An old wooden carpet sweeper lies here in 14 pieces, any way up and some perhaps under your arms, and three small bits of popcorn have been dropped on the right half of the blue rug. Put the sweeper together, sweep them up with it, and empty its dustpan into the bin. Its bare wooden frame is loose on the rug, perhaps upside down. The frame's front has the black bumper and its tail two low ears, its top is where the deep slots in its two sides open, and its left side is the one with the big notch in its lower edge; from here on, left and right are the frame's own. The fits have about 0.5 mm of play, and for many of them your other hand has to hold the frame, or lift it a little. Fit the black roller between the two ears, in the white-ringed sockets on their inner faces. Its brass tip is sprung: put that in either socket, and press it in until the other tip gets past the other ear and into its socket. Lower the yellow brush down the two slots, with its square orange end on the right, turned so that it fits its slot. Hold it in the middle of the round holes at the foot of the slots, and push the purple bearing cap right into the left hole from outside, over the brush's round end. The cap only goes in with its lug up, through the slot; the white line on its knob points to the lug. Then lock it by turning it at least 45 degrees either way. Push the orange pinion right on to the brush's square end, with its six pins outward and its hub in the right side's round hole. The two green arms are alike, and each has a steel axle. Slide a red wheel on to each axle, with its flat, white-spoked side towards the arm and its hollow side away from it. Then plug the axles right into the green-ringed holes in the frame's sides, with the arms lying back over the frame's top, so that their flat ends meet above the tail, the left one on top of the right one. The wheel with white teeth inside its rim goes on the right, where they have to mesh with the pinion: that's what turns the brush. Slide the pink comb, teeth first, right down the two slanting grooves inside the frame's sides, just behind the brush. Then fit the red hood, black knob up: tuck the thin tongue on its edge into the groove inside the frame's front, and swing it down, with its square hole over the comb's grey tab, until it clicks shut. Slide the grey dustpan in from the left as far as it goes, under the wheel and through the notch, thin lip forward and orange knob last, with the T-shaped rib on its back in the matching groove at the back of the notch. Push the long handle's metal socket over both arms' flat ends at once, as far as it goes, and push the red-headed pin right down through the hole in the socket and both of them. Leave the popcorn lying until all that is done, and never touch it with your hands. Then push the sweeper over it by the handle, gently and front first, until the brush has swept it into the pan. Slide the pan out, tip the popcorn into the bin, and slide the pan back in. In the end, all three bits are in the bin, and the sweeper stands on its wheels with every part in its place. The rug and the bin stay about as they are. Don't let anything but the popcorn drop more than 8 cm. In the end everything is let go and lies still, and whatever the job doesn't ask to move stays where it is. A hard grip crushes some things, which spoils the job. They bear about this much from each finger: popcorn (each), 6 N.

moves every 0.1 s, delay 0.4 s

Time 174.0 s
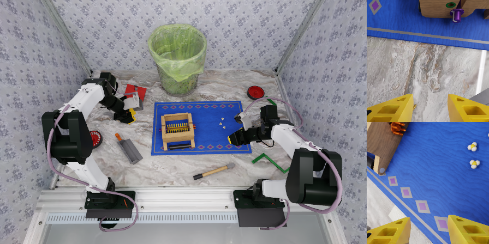C560 R552698345439575527574542552035 L439690366544590506516499401030

R543517475487530487500 L458500474497500513500
R543517473487530487500 L458499474497500513500
R544517472487530488500 L458500474497500513500
R544517472487530488500 L458500474497500513500
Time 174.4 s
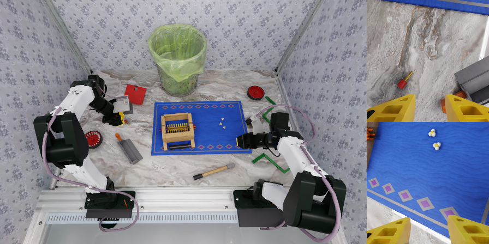C560 R563697341453579539588538529035 L426691362534594506518500402026

R544517471486530488500 L459501474496500513500
R543516470486529489500 L459501475496500513500
R544515470486530489500 L459501476497500513500
R543514469486530489500 L458502476497500513500
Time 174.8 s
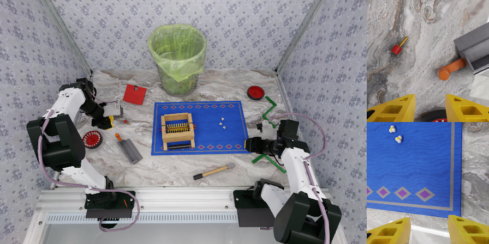C560 R573698335471584546595532502035 L413693358524597505520500402026

R540514470486527489500 L457505477498500513500
R538513470487526489500 L455509480499501514500
R533513473488522490500 L459509484500501513500
R535512472488524490500 L471514490500501511500
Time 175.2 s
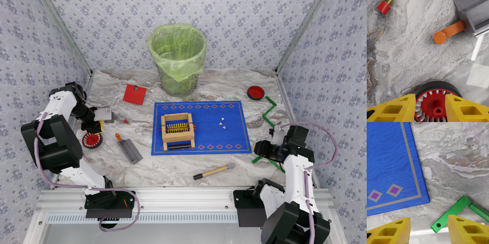C560 R584698330488588546593526474035 L401695353515599502522499402026

R538511471487526490500 L483520495501502508500
R542511468487529489500 L491516496500502506500
R543510467487529489500 L493510497500501505500
R533509473489522491500 L493504498500500504500
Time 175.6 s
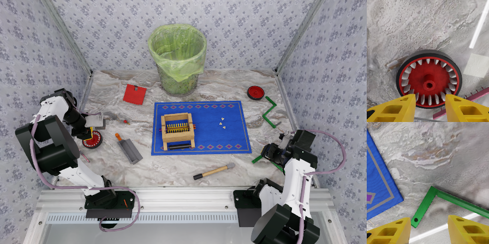C560 R592699324503590543586520453035 L389699348506600500523499403026

R531509475489520491500 L495504497499500503500
R529508477489519491500 L496504495499500503500
R531508476489520491500 L496504494498500502500
R529511480490517491500 L497503494
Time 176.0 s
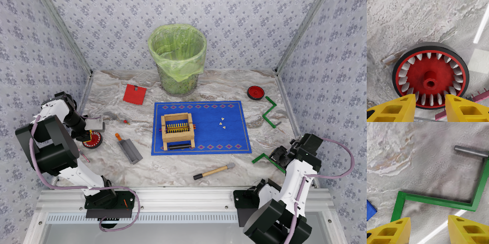C560 R601699318517592535573512433035 L387702348502600501522501402026

R527513483491514492500 L497500497
R524514487492511492500 L498500498
R521513489493509492500
R519512491494507492500
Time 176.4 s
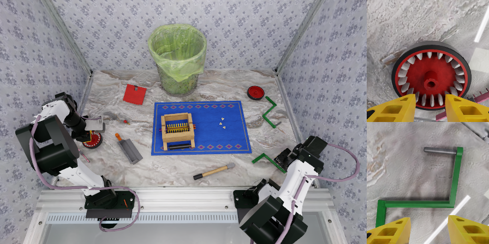C560 R606700314525593529562507422035 L387703347501600501522501402026

R518513492494506493500
R518513493494505493500
R517511492494505493500
R517508492495505493500
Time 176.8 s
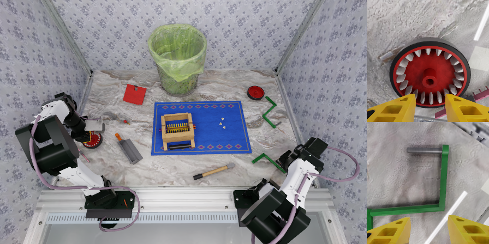C560 R609703312526593524557505418035 L386703347500600501522501402026

R516506491494505493500
R515504491495505493500
R514505491494504493500
R513505491494504493500
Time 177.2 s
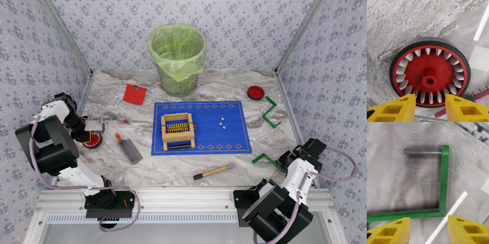C560 R609706313527593524557505418035 L386703347500600501522501402026

R512504491494504494500
R510502492495503495500
R507500494497503496500
R504500496498502498500
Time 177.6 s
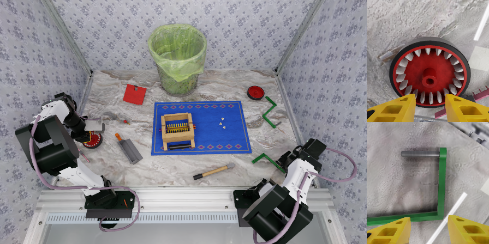C560 R610706313528593523556504417035 L386703347500600501522501402026

R501500498
hold
hold
hold
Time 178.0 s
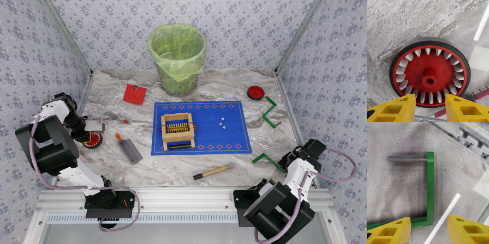C560 R613707311533592519553498416035 L386703347500600501522501402026

hold
R501508502 L501504500
R503515504 L501508500
R503515504 L501508500
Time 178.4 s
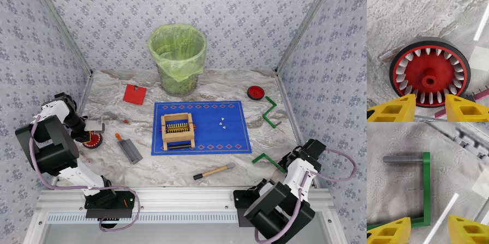C560 R613707310534592518553497415035 L386703347500600501522501402026

R504514504 L500510503
R505511505 L499511506501501501500
R505507505503499498500 L499510506
R504505504 L499511506
R503503504 L500511506
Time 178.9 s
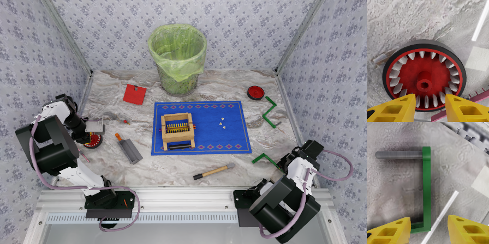C560 R613711310532594516553496415035 L386705346501600499522499402026

R502503504 L500510506
R500503503501498500490 L500510505
R499502502501498500490 L499510506
R499501502501498500494 L499509506
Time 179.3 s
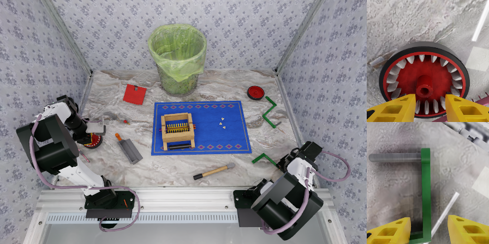C560 R614714311533593517552497415035 L386707346501600499522499402026

R499501501500498500493 L500509506
R499501502500498500493 L500510505
R499501502500499500478 L500510505
R499501501500499500481 L500510505
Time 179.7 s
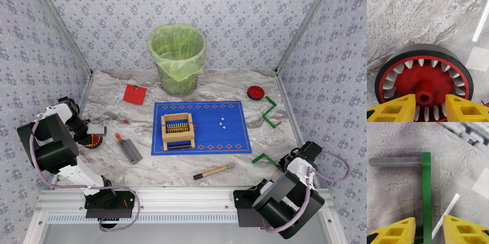C560 R615714311534593517552497415025 L386709346501600499522499402026

R498501501500499501493 L500510505
R499501500500499501493 L500510504
R498501501500499501493 L500510504
R498501501 L500510504
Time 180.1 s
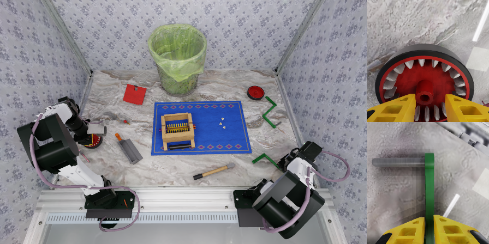C560 R615714311534592517552497415007 L386709346501600499522499402026

R498501501 L501510504
L501510504501501500474
L501510504501501500474
L502509501499501500491
L502509502
L502509502
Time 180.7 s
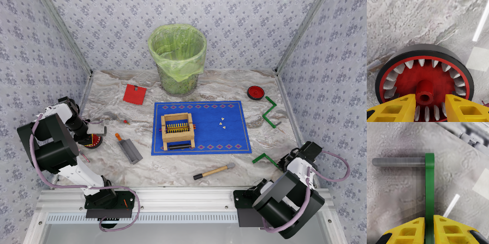C560 R615714311534592517552497415007 L386709346500600500522500402018

L501509502
L501509502
L501509502
L501509502
L501509502
L501509502
L501509502
L501509502
L501509502
L501509502
L501509502
L501509502
L501509502
L501509502
L500504500
L499498499500499500500
L499499499500499500525
L500499499500500500525
L500499499500500500518
hold
L500498500
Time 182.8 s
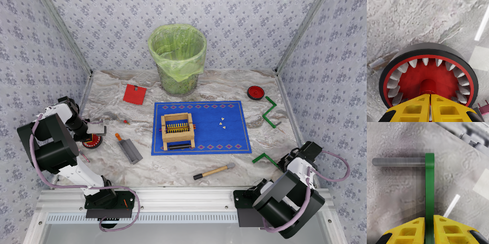C560 R615714312534592518552497415007 L386709347500600501522501402003

L500498500
L502486502
L504474504500502500500
L503475504
L502478504
L503485501
L504487500
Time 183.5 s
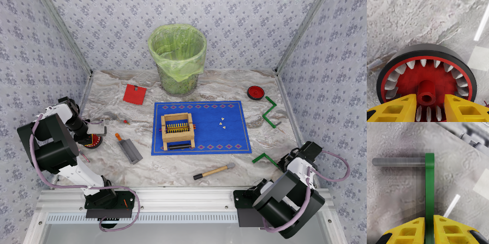C560 R615714312534592518552497415007 L386709346500600500522500402025

L503487502
L502487503
L502487504
L501490504
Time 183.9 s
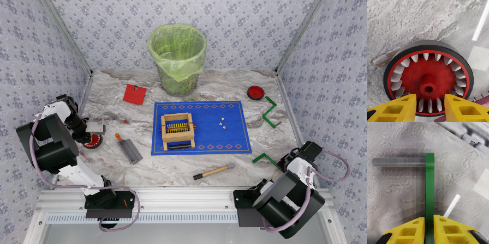C560 R615714312534592518552497415007 L386706346501600499522499402025

L502495502
hold
hold
hold
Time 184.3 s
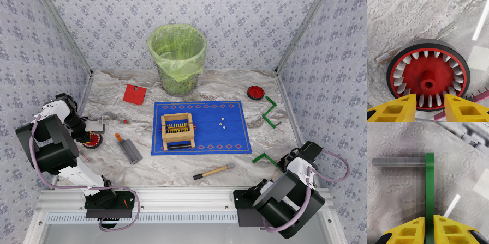C560 R615714312534592518552497415007 L386704347500600500521500402025

hold
L497505499500499500500
L495509499500498500500
L495513499
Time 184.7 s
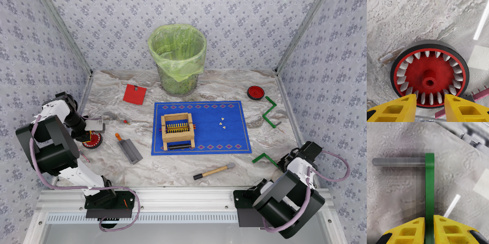C560 R615714312534592518552497415007 L386703347500600500520500402025

L495517499
L496520499
L496522499
L496520499
L496521500
L496523499
L497522499
L497522498
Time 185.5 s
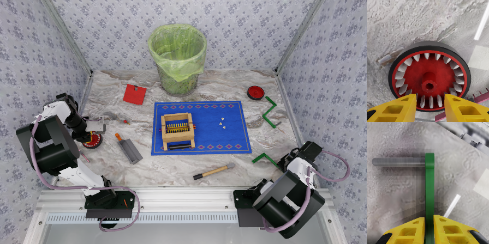C560 R615714312534592518552497415007 L386704347500600501520501402025

L497521499
L497520498
L497519498
L497517498
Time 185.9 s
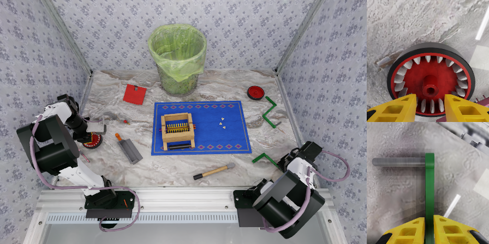C560 R615714312534592518552498415007 L386706347499600501520501402025

L497516498
L498516497499498499475
L498516497499498499475
L498514497499498499491
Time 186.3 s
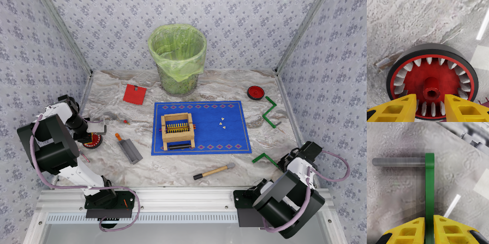C560 R615714312534592518553498415007 L386707347499600502520502402025

L497509498
L497509498
L498509497
L498509497
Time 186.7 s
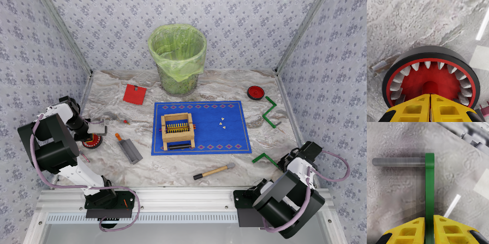C560 R615714312534592518553498415007 L386709347499600501520501402000

L498509498
L498509498
L498509497
L498509497
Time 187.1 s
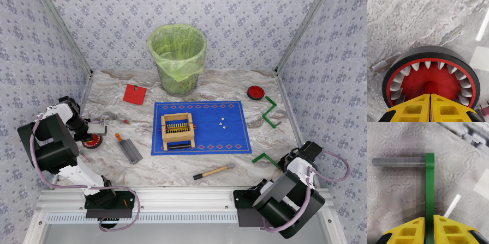C560 R615714312534592518553498415007 L386709347500600501521501402000

L498509497
L498509497
L498509497
L498509497
L498509497
L498509497
L498509497
L498509497
L500504499499500500500
L503498501500501500500
L503499501500501500525
L502499501500501500525
L502499500500501500517
L504499496
L504499496
L504499496
L501488494497499499500
L499476492497498498500
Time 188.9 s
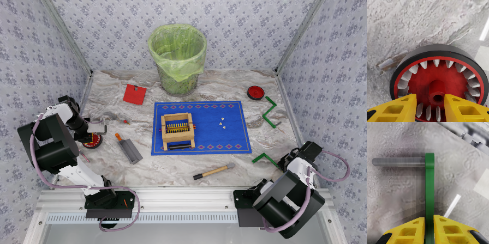C560 R615714312534592518553498415007 L386709349499600504521504402024

L499476492497498498500
L498478498
L497484499
L498486500
L497486502
L496486503
L496487503502499502500
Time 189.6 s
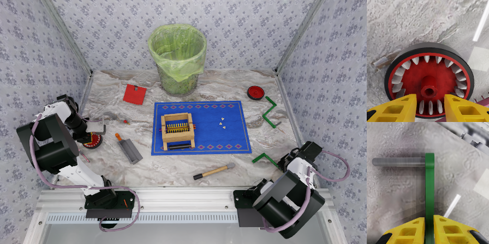C560 R615714312534592518553498415007 L386706347501600499521499402024

L497489502
L499492501
L500496500
hold
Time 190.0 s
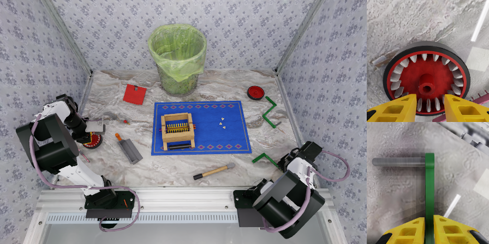C560 R615714312534592518553498415007 L386705346501600499522498402024

hold
hold
L501505501501501500500
L503509502
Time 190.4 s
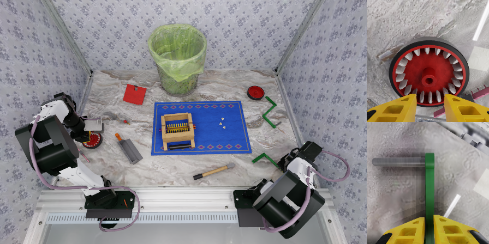C560 R615714312534592518552498415007 L386703347500600500522500402024

L503513502
L503517502501502500500
L502519502
L501519504
L501517504
L501518504
L502520502
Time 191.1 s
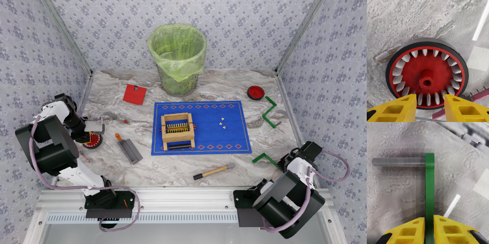C560 R615714312534592518552497415007 L386704346500600500522500402024

L502519502
L502520502
L502520502
L503520501
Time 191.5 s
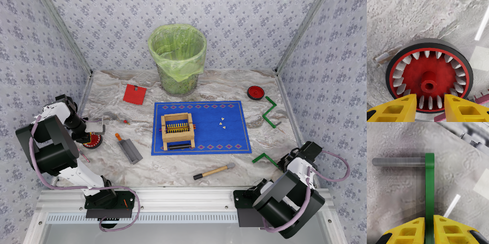C560 R615714312534592518552497415007 L386706347500600501522501402024

L503519500
L503518500
L503518500
L503515500498501499476
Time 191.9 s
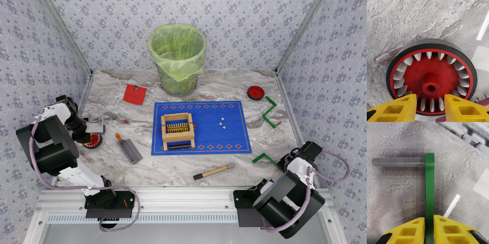C560 R615714312534592518552497415007 L385707347499600502522503402024

L502508501499501500476
L501502502500501500485
L502502502500501500485
L502502502500501500485
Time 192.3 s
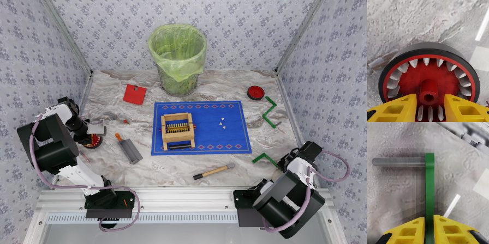C560 R615714312534592518552497415007 L386710346500600501522501402020

L502502502
L502502502
L501502502
L501502502
L502502502
L502502502
L501502502
L501502502
L501502502
L501502502
L501502502
L501502502
L501502502
R500500500500500500514 L501502502500501500514
R500500500500500500508 L501502502500501500507
R500500500500500500506 L501502502500501500506
R505497504502500497500
R506496505503500497500
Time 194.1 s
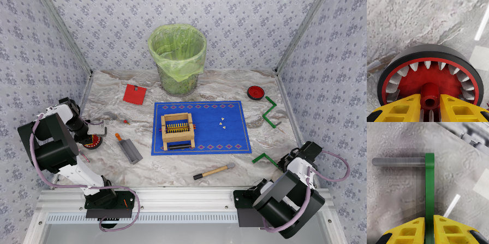C560 R615714312534592518552497415008 L386710346500600500521500402017

R506496505503500497500
R506496505503500497500
R505496506503499497500
R505496505503499497500
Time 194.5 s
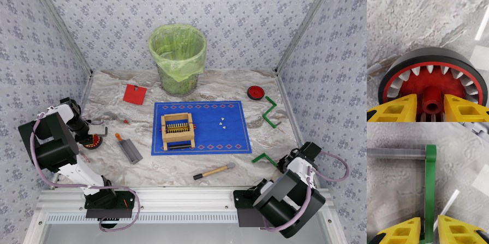C560 R613715310531594515552496415015 L386711347500600500521500402024

R504498504503500497500
R502500503502500498500 L500499499
R501502502 L501499498
R500502501502501499500 L501500498
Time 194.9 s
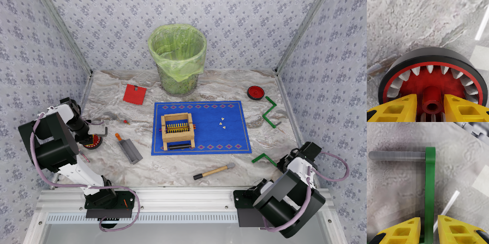C560 R614715311532593516553497415015 L386711347500600500521500402024

L501500498
L500500498
L500499498
L500499498
